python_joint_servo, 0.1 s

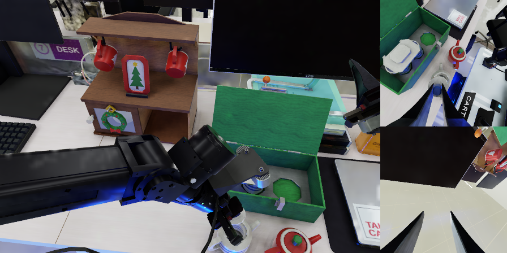R joints -3 62 47 29 -28 163, 370 -241 387, 88 42 20, -33 86 -38, 46. L joints -55 94 70 -31 11 2, 220 -59 135, 18 -57 -80, -88 -46 12, 16. Camera -17 -6 607, 68 8 -72, 12 -99 0
right.servo_j([-0.050, 1.085, 0.821, 0.497, -0.491, 2.841])
right.gripper.move(0.046)
left.servo_j([-0.955, 1.639, 1.222, -0.536, 0.187, 0.042])
left.gripper.move(0.016)

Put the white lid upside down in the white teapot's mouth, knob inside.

right.gripper.move(0.047)
left.servo_j([-0.874, 1.545, 1.095, -0.353, 0.357, 0.024])
left.gripper.move(0.001)
